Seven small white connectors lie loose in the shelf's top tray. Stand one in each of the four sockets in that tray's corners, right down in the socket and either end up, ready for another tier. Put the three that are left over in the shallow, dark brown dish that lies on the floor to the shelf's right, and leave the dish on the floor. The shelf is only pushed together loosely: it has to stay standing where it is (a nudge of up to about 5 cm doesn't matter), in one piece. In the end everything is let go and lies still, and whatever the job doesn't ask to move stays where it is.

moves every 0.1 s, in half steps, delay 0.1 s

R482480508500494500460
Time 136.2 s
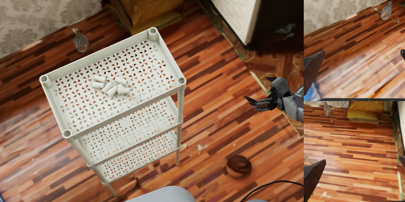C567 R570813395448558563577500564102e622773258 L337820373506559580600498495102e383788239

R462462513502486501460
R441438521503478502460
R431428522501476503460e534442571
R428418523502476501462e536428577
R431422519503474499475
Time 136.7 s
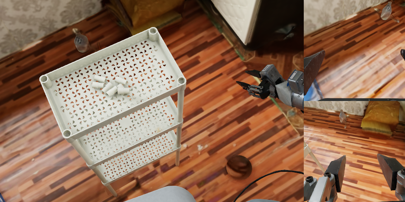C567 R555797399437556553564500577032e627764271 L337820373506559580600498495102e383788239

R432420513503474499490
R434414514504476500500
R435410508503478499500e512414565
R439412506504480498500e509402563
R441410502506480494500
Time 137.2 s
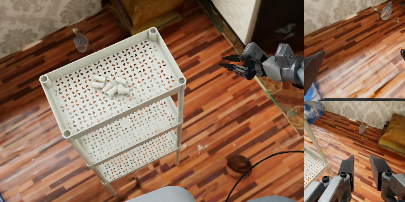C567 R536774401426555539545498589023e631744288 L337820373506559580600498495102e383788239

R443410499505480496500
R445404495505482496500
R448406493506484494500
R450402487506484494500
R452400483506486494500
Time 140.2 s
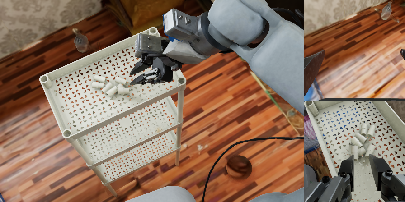C567 R477703350435576500499499600023e592656287 L337820373506559580600498495102e383788239

R491504488498498496500e454466459
R498506492
R495502492
R497500494e475486479
R499502497e476486481
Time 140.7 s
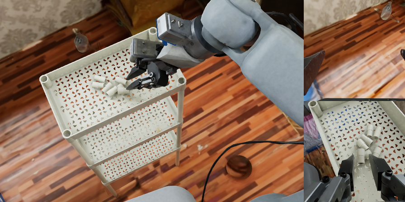C567 R474703347436577498497500600023e586652282 L337820373506559580600498495102e383788239

hold
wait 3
R499506497498500499500
R498512499
R500512500e473486482
R499514502e467482478
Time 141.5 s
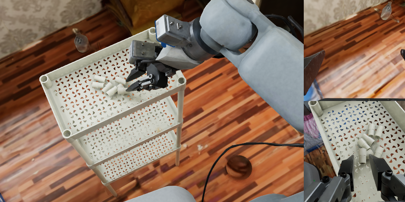C567 R474705347436577498497501600023e583650279 L337820373506559580600498495102e383788239

R501516503
R501512503
R499512502
R499514502e478490490
R498514499e475490487
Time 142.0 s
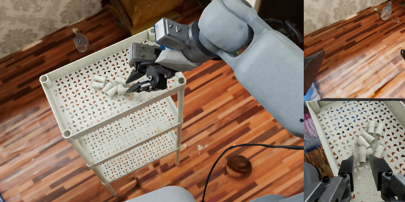C567 R474708348436577498498501600023e579648277 L337820373506559580600498495102e383788239

R500514500
R499514502
R499514502
R499514502
R497514501
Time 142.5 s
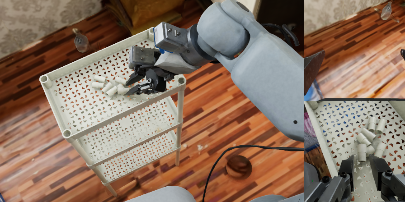C567 R474711348437577498498500600023e577647276 L337820373506559580600498495102e383788239

R497512501
R498508499
R500506500e492496498
R499504502500500500483e490496497
R500504500501500498483
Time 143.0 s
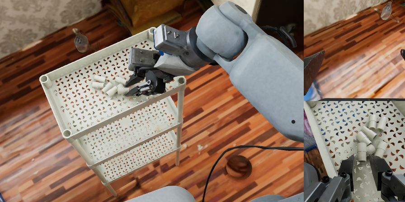C567 R473713348437577498498500600017e576647276 L337820373506559580600498495102e383788239

R500502500500500500489
R500502500500500500495
R500502500500500500495
R500502500498500499495
R500490500
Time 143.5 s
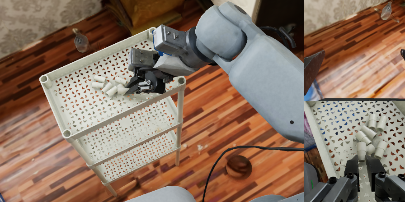C567 R473713348437577498498500600012e575647276 L337820373506559580600498495102e383788239

R500478500
R490470506514490499490
R482468508527480497490
R475470506530476497490
R473474507529474498490e504502514
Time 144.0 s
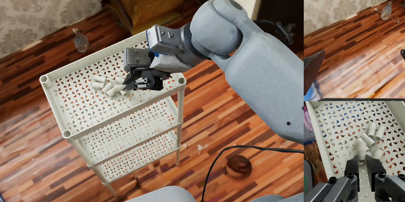C567 R471707348438579502486487598012e574646276 L337820373506559580600498495102e383788239

R473480507529474498490e508504518
R472482509529476498490
R471484506530476497490
R471488506530476497490
R470490508529476498490e500502516
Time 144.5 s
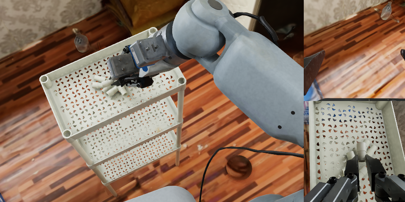C567 R464704349440579509464463585012e573646278 L337820373506559580600498495102e383788239

R470492508529474498490e504504521
R469490505529474498490
R471490506530476497490
R471490506530476497490
R471492506527476497490e499502518
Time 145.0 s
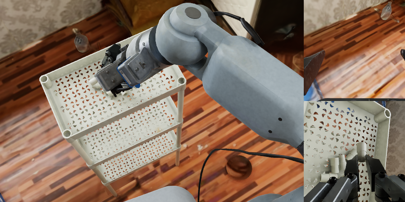C567 R456702350439577517445443562012e572646280 L337820373506559580600498495102e383788239

R471492506527476497490e501504522
R469490505529474498490
R469490505529474498490
R469494505527476497490
R469494505528476496490
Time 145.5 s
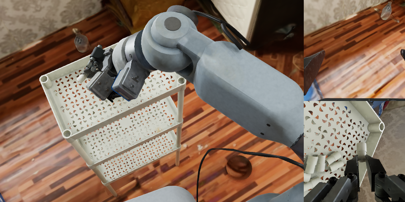C567 R449701352437574522433433531012e571646283 L337820373506559580600498495102e383788239

R470494503530476497490e499502518
R469492505529476498490e505506524
R469496501527474497490
R469498501528476496490
R469498501527476497490
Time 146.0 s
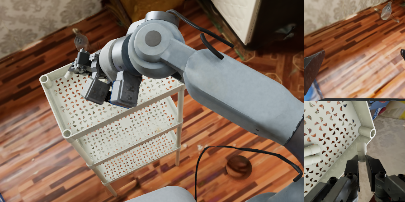C567 R442700353433569528427431496012e569646286 L337820373506559580600498495102e383788239

R469498501527474497490e502506529
R471500502526476495490e504510537
R469500498525476496490
R468498500527474497490
R469502501525476496490
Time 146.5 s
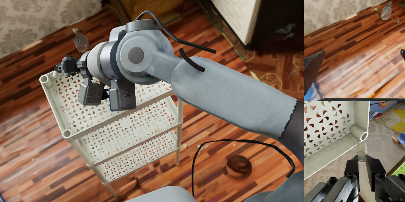C567 R435700354429564530430440462012e568647292 L337820373506559580600498495102e383788239

R470506499521480496490e497510537
R476504497516484496490e503512539
R480502498512488500490
R482500499509490501490
R487504499508492498490
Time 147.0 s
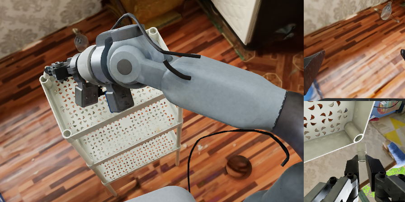C567 R430701353427561529435449444012e567649298 L337820373506559580600498495102e383788239

R486506501510492499490
R484504500510490499490e499510525
R488506500508492498490e502512529
R493500500
R496496500
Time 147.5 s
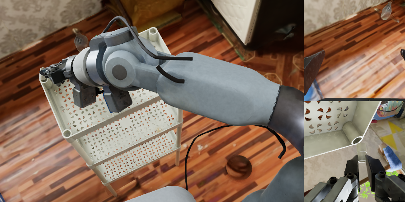C567 R427703353426561528438454436012e567650301 L337820373506559580600498495102e383788239

hold
hold
hold
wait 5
R499506502
R498512503497502501490
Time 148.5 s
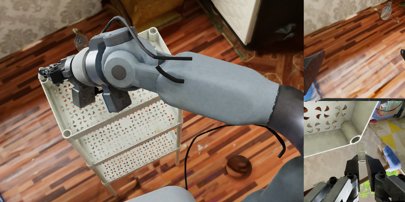C567 R427703354426560529438454436012e567650302 L337820373506559580600498495102e383788239

R499512502
R499512497
R501512498
R499514497504496498490e504508516
R499514497508492495490e504508516
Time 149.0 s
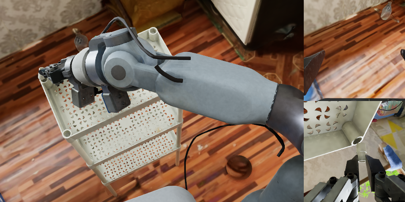C567 R427705354426560529438455436012e566651303 L337820373506559580600498495102e383788239

R498512492516484493490
R498510492525478489490
R497510489525476489490
R497508489525476489490
R499510490525476489490
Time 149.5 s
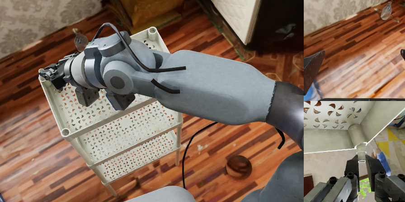C567 R426707354426560529448476418012e567652306 L337820373506559580600498495102e383788239

R499512490525476489490
R499514490523478488514
R499514490522478490512
R501508491512488495510
R502508492e499498495
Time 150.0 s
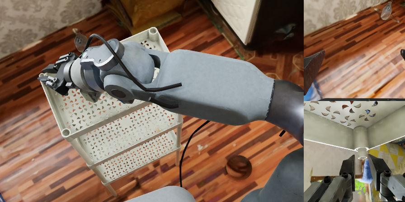C567 R426709353425560528463498407022e567653307 L337820373506559580600498495102e383788239

R501504494
R501504498
R501504498
R500504496
R499504497
hold
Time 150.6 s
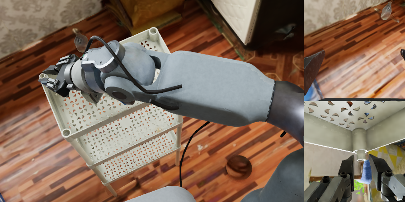C567 R426709352425561528463497407023e567653307 L337820373506559580600498495102e383788239

hold
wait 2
R500488500
R500478500
R500468493514490499500
R499466483526480499500e512494479
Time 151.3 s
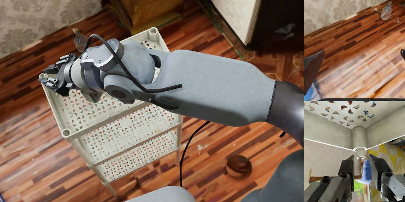C567 R426706352425560528466502406023e568652306 L337820373506559580600498495102e383788239

R501472475527476497500e515492474
R503482476528476496500
R504488477527476497500
R504490474527474497500
R505492475526474495500e513496478
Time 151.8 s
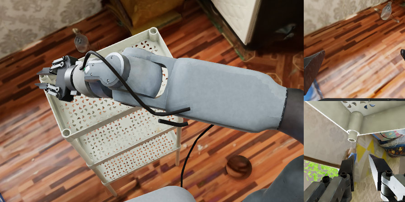C567 R427702347421555525489528405023e572652302 L337820373506559580600498495102e383788239

R507492476527474493500e511492474
R514496485528476491500
R515502486526476492500
R518502490527476490500
R520502489525476489500
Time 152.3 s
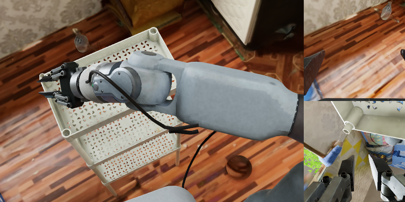C567 R430701343420556520514551415023e575652299 L337820373506559580600498495102e383788239

R522502490525476489500
R525502494526478487500
R527504493525478485500
R527504493525476485500
R529502498525478485500
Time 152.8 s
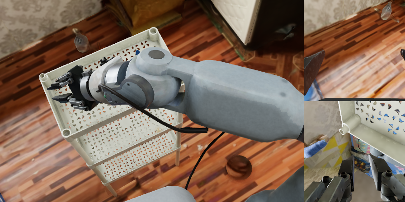C567 R437703341423562516540566436023e579652297 L337820373506559580600498495102e383788239

R531500499524480484500
R532500498524478484500
R532498500524478484500
R534498501525480482500
R533498503525480482500
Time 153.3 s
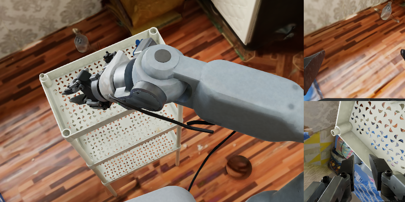C567 R446705340432571516562568462023e581652294 L337820373506559580600498495102e383788239

R533498503525480482500
R535498504526482480500
R533498503524482479500
R532498505524480479500
R531498507524480479500
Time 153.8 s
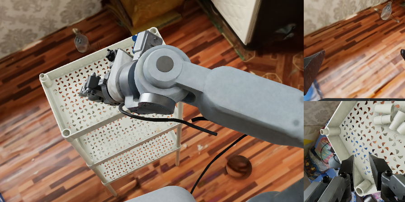C567 R456705342444580521580559490023e581651290 L337820373506559580600498495102e383788239

R530496504524482479500
R529498506526482480500
R528498507526480480500
R529504506523480477500
R529504506523482477500
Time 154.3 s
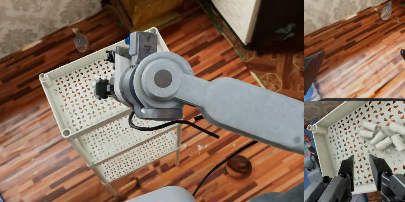C567 R464705344456584531590541517023e581651287 L337820373506559580600498495102e383788239

R528506507525482478500
R527510509525482478500
R524514507520484477500
R520514505517486480500e506508525
R516510505514488485500e511512532
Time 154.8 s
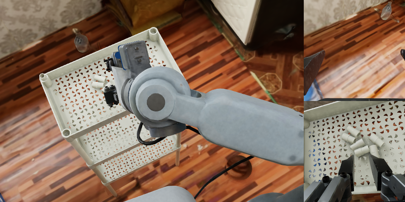C567 R471707347468584543592516536023e581651286 L337820373506559580600498495102e383788239

R505508499506492494500
R504506500506494494500
R509506505510492492500
R510508503511492490500e505508524
R511510502509492489500e505510526
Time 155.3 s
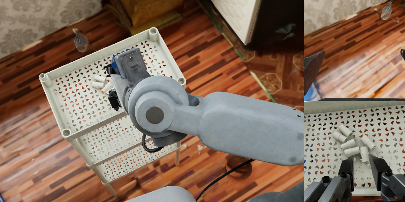C567 R473708348472583548590505543023e583652289 L337820373506559580600498495102e383788239

R506510501508492491500
R503504499505496496500
hold
hold
hold
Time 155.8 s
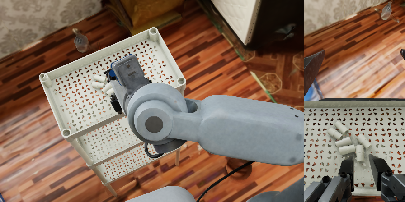C567 R474710348474583550589500546023e583653292 L337820373506559580600498495102e383788239

R497504501
R497512501
R499516502
R499516502
R498514503
R498516503498502499500e497504517
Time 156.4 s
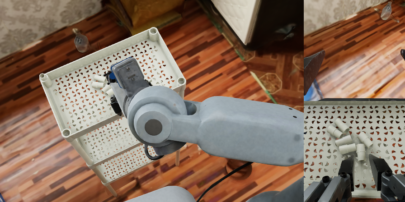C567 R473712348474582550589500547023e583653293 L337820373506559580600498495102e383788239

R498516503e496504519
R497516501
R499510502
R499508502
R499506502
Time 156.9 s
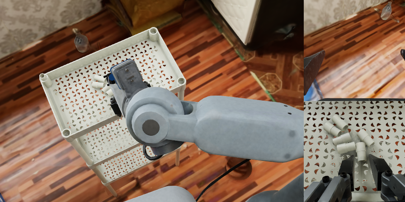C567 R473715349475583550589500546023e582653295 L337820373506559580600498495102e383788239

R499504502499500502483
R499502502499500502483
R499502502500500500489
R500502500500500500495
R500500500500500500495
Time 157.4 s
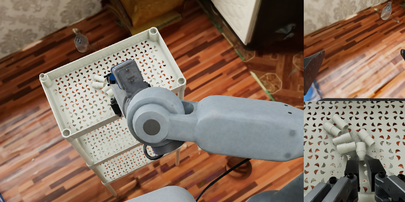C567 R473716349474583550589500546012e583654295 L337820373506559580600498495102e383788239

R500500500500500500495
R500490500
R500478500
R493468491491510511490
R487462483484518523490
R486464485481522524490
R487468483480522526490
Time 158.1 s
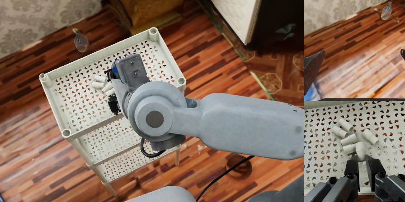C567 R471711346469585543592515535012e584654294 L337820373506559580600498495102e383788239

R484470484480522526490
R485472482479520525490
R485476482480520523490
R483478481480522523490e509500484
R482482480479522525490e507500483
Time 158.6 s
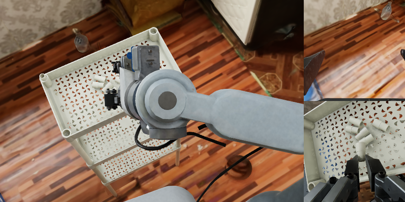C567 R468706340458585533591540511012e586655293 L337820373506559580600498495102e383788239

R483484485480522523490
R484486484478520522490
R482488483476520521490
R482488483476522521490
R482490483478522522490
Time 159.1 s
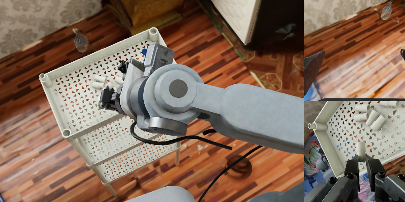C567 R463704334447581525580557483012e588655292 L337820373506559580600498495102e383788239

R482490483478520522490
R482492483476520521490
R482492483476520521490
R482494483476520521490
R483494481474520520490
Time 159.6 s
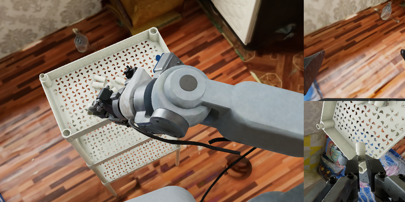C567 R458702330435574519561565455012e591657292 L337820373506559580600498495102e383788239

R482496480475520518490
R481494482475520518490
R481496482475520518490
R480496483475520518490
R479500481475518518490
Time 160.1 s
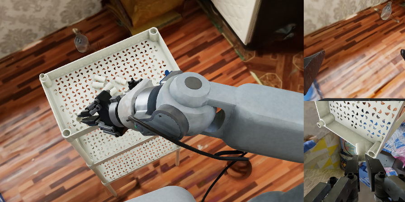C567 R452700324426566516539560430012e593659293 L337820373506559580600498495102e383788239

R476504481475518518490e499494483
R478510482478516513490e494488475
R486510489486512508490
R488508493489508507490
R488508493490506506490
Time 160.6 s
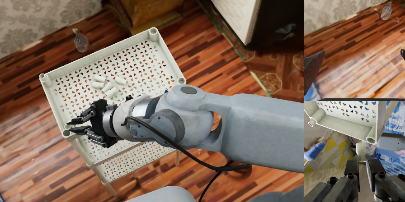C567 R446702320421559515522550416012e593658291 L337820373506559580600498495102e383788239

R489510491491506504490e491488476
R489510491491506504490e489486471
R491508495492506505490
R491506495491506507490
R494504494495504504490
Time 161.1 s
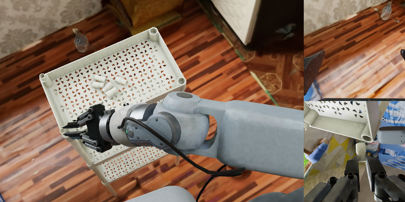C567 R444704318419556514515544411012e592656288 L337820373506559580600498495102e383788239

R498502496e495494488
Re495494488
hold
hold
hold
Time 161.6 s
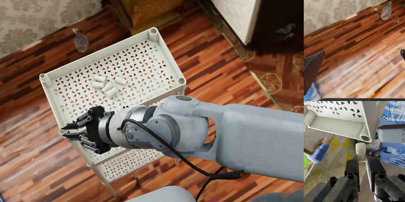C567 R443704318418556515514543411011e591656287 L337820373506559580600498495102e383788239

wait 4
R502506501505496499490
R502512501513492498490
R502512501508494498490
R503512499
R501510503496502500490
R501510503492506502490
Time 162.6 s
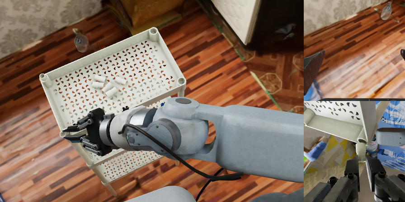C567 R443706318419556514518547413012e591656287 L337820373506559580600498495102e383788239

R501506505482514503490
R501508505474520505490
R499504509473520507490
R502508508472520504490
R502508508472522504490e492492482
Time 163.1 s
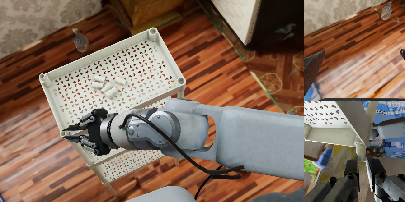C567 R443708318418555514501526403012e591656287 L337820373506559580600498495102e383788239

R502508508472522504490e491490476
R502508508475520504514
R502508508476518505512
R502506504487510502510
R503504502
